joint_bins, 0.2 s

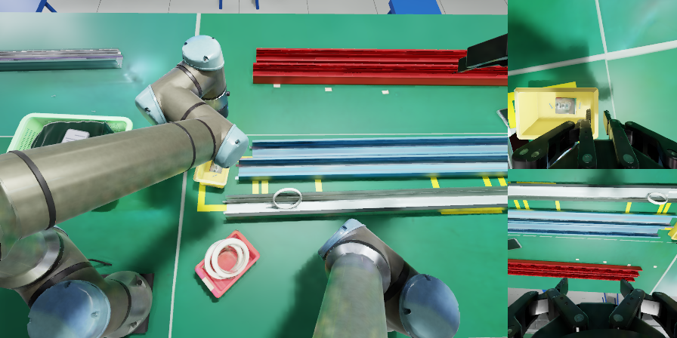R joints 45 -128 110 -96 -71 -42, 375 -387 440, 50 -2 -87, -2 100 -4, 88. L joints 48 -77 116 -129 -91 58, 456 90 75, 0 0 -100, 98 -18 0, 24. Camera 71 2 747, 38 -2 -93, -2 -100 2

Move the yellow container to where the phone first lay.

128 128 128 128 128 128 255 128 132 131 121 128 127 70
